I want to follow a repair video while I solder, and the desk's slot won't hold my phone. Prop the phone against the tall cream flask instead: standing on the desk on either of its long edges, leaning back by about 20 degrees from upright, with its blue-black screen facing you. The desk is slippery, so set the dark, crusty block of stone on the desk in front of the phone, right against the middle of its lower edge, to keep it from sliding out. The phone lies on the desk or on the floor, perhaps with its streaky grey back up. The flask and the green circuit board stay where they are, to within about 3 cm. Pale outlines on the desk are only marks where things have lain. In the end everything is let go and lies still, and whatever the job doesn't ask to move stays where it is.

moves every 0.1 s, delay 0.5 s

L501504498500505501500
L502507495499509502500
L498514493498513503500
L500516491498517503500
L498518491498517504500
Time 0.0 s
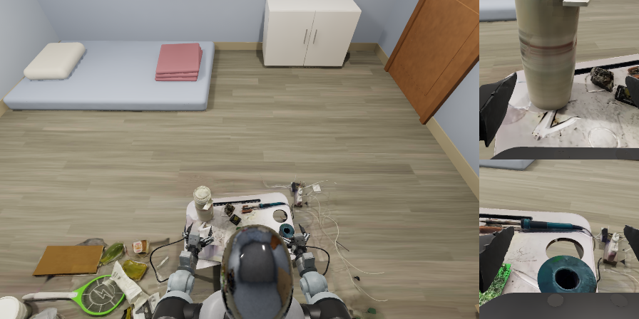C550 R566776383484528595598497517092e596751222 L460778383513529595599502486093e436752222

L499518491497517504500
L499518491497517504500
L498516492498517504500
L498517492498518504500
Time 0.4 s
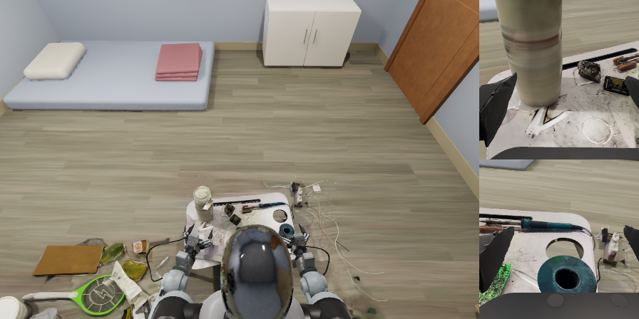C550 R566776383484528595598497517092e596751222 L462782380533531589593504464093e425748224

L498517492498518504500
L498517492498517504500
L500517491498517503500
L499516492498517503500
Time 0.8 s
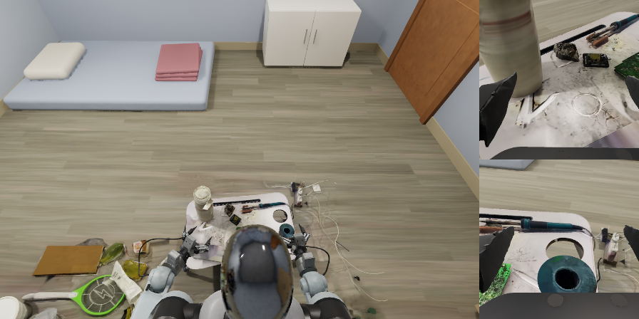C550 R566776383484528595598497517092e596751222 L464788376551536578583506444093e413743230

L498516493497517504500
L499515492497518504500
L499513492497518504500
L498513492497517504500
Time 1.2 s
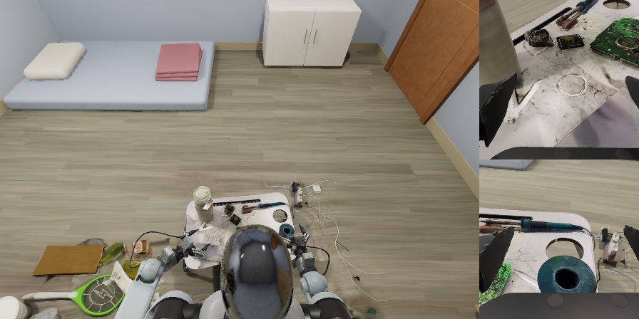C550 R566776383484528595598497517092e596751222 L464795372569541559562508422093e401740241

L498513493498517504500
L498513493497518504500
L497512493497517504500
L497507498499509503500
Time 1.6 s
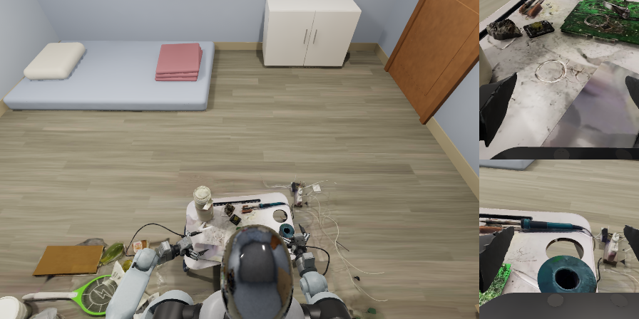C550 R566776383484528595598497517092e596751222 L465800368579546540542507410093e395739252

L498507497498508502500
L499507493498511503500e496496524
L498505497499511503500e495493527
L498506495498511503500
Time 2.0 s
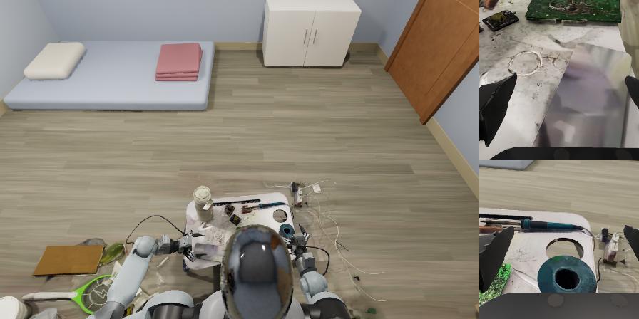C550 R566776383484528595598497517092e596751222 L465804364584552517516505401093e392739266

L499506495497511502500
L499506495498511502500
L499505498499507502500e495489520
L499503500e492486512
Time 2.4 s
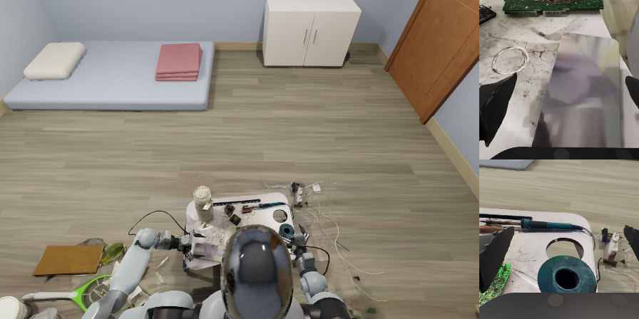C550 R566776383484528595598497517092e596751222 L464807362583555503501503400093e392740275

L497502499
hold
hold
hold
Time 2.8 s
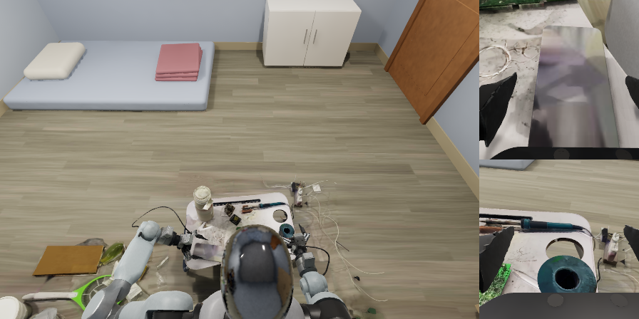C550 R566776383484528595598497517092e596751222 L465808360582556492489501401093e392739281

L503503498
L506507496
L508511494
L508511494e497495506
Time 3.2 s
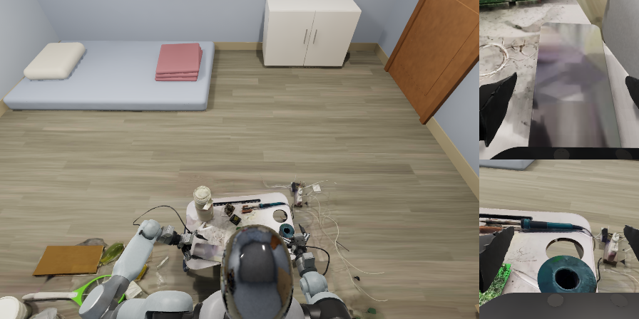C550 R566776383484528595598497517092e596751222 L464809360582557491489500401093e391737283

L506507496e495491508
L501506498
L502506499
L503507499
L503506499e499496507
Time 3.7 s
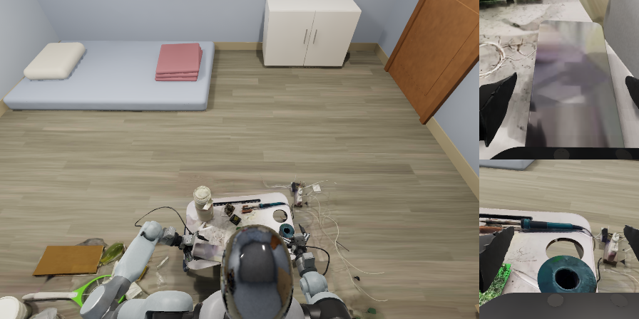C550 R566776383484528595598497517092e596751222 L467812359582557491489500401093e391737284

L503505499e497494507
L501505499
L500503499500501500460
L500501500500501499460
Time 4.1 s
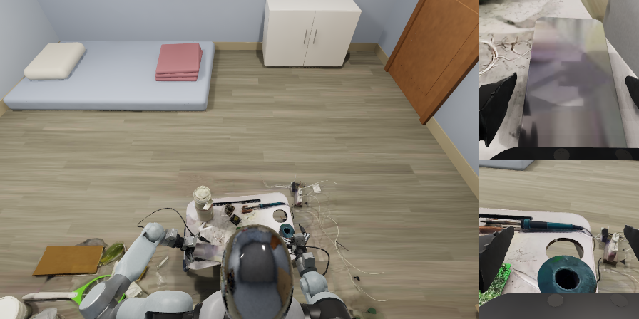C550 R566776383484528595598497517092e596751222 L468814358582557491489500401093e390735285

L500500500500500500460
L500501500500500500460
L500501499500500500460
L500501498500500500460
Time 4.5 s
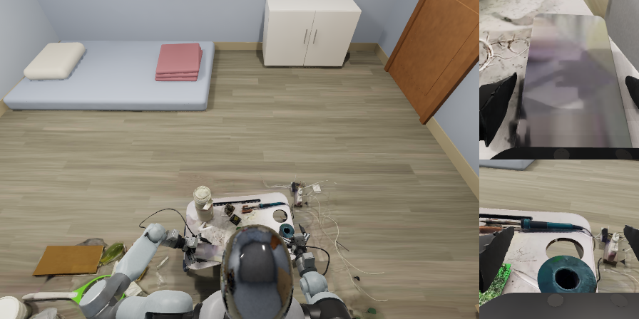C550 R566776383484528595598497517092e596751222 L469816358582557491488500401082e389735286

hold
hold
hold
hold
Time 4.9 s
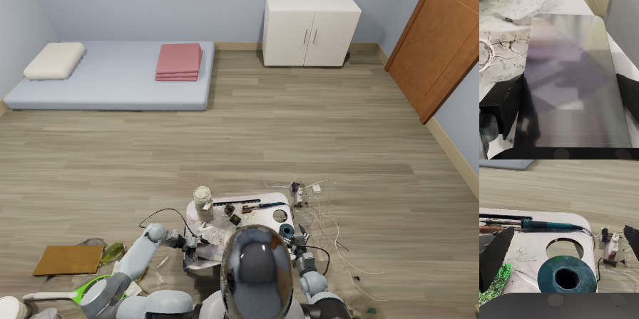C550 R566776383484528595598497517092e597750223 L469816359582557491488500401078e389735286

R492501499501496498500 L500496499
R484502497503492495500 L500491499
R474506495504488492493 L500481501
R468509493504485491493 L500473503499500499490
R466509492504484491490 L498470504496498499490e490481503
R468508493505484491493 L496471505494496499490e489480503
R467507494505484491492 L494479504493496499490
R467508494505485490494 L495487502492496499490
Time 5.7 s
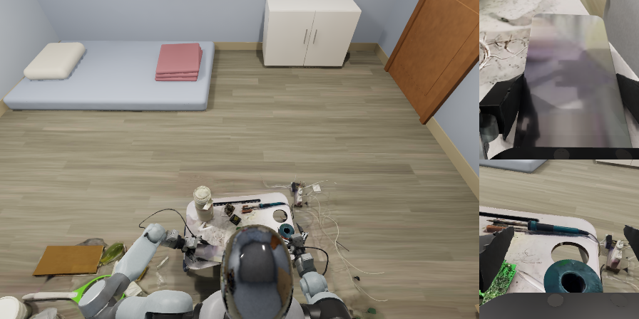C550 R560776382477525594596489527091e601749224 L468813357582557490489499401078e388732286

R467507494505485490492 L494492502491495499490
R466507493505484491494 L492493503491495499490
R467506494505484491492 L492494504492495499490e497491505
R468507494505484491495 L493494505492494499490e496490506
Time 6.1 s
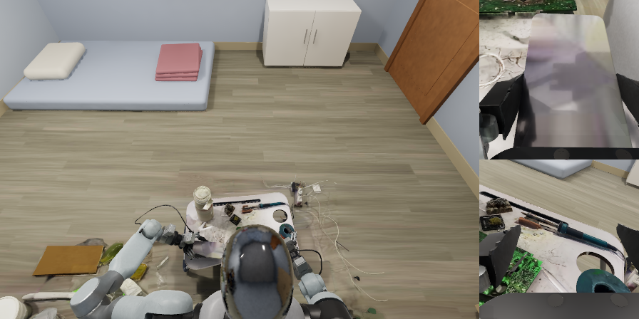C550 R547779379458522588585475546080e609748228 L466803358583555489493491401078e385727286

R467506494506484491493 L492495504491494500490
R467507494506484490495 L493494503491495499490
R467507494505484490492 L494494504491495499490
R468506494505485491494 L495494504491495499490
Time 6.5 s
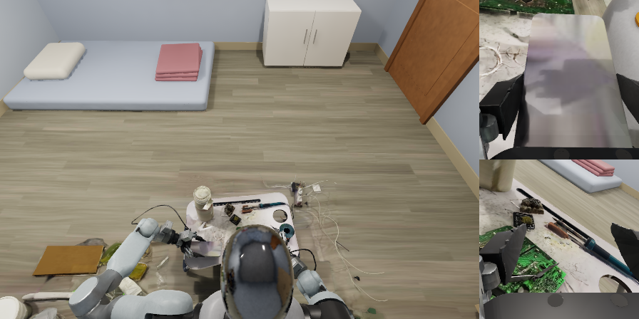C550 R533781376443522579568460561072e615749236 L464801358584552488499479402078e384726287

R468505494505485491492 L497494503491495499490
R467506494505484491494 L497494503491495498490e498493507
R467505495506484491492 L498494504492496498490e498492508
R467506495506484490494 L495496504492496500490
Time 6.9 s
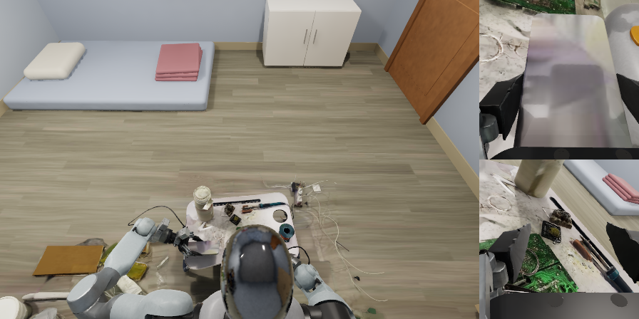C550 R518784372428525564544445571063e619752247 L461800359586550487507464407078e384724289

R467505494506484490492 L497494503491495499490
R467504495506484491495 L498494502491495499490
R470504495505486492493 L498495503491495499490
R472504496504487493495 L499494503491495499490
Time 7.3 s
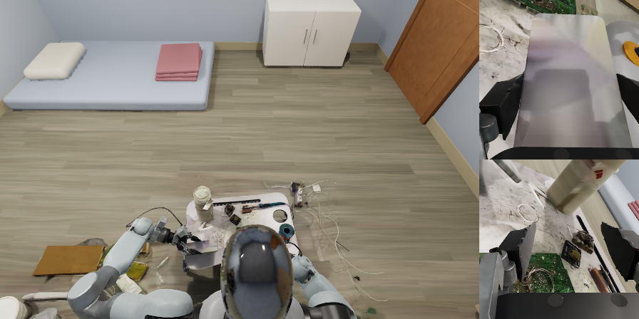C550 R506786369420530551523436574056e620755258 L460799359587547487511453412078e383723290

R476503496504489494494 L506493503491495498490
R480503498504491494500 L513491503492496498490e499495506
R486503497502494496500 L521491502495498499490e499494506
R491501499501496498500 L522490501
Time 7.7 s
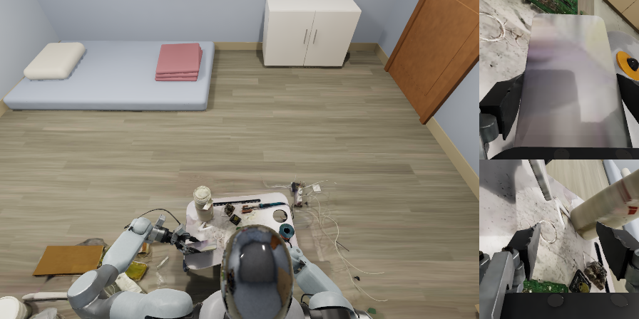C550 R493788366415538535497429570048e617759270 L459798359588545486517442420078e383722291

R495502499501497498500 L521489501499500499490
R497501500 L513492501
L511493501
L512494502
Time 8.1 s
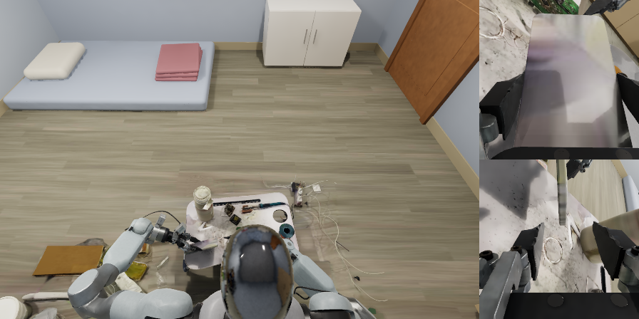C550 R485789364414543526483426566042e614761279 L462796360590542487521433428078e383721292

L513493501
L511493501e499494505
L510493502e499493506
R499500500 L508494502
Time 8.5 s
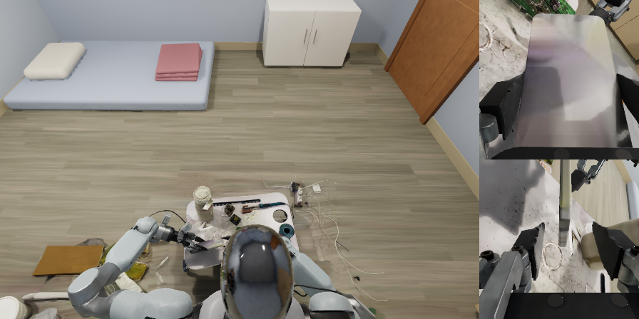C550 R484790364414544524480426564042e613761281 L468795360590542487521433429078e383721292

L509494501
L507494501
L505494501
L503496502
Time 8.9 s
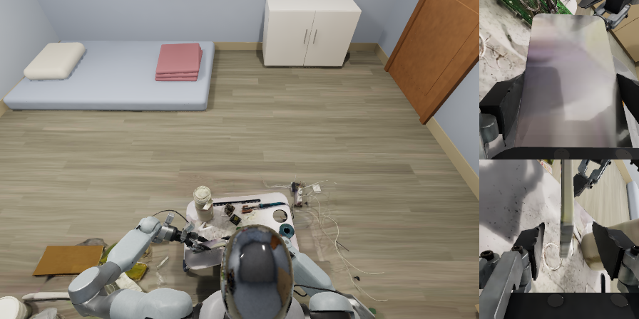C550 R484790364414544524480426564042e613761281 L472793360590542487521432429078e383720293

L502496502
L502496502
L502497501
L501498500
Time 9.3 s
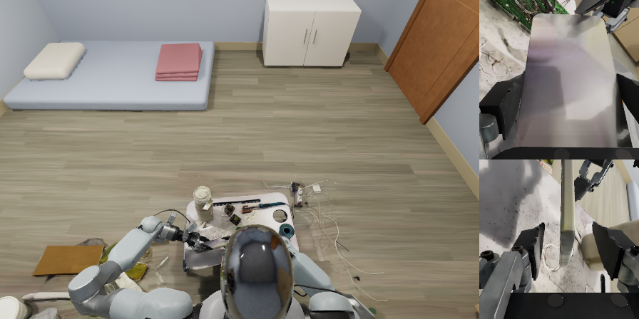C550 R484790364414544524480426564042e613762281 L473793360590542486521433429078e383720294

hold
hold
hold
R500500500500499500480
R500499501500499500480
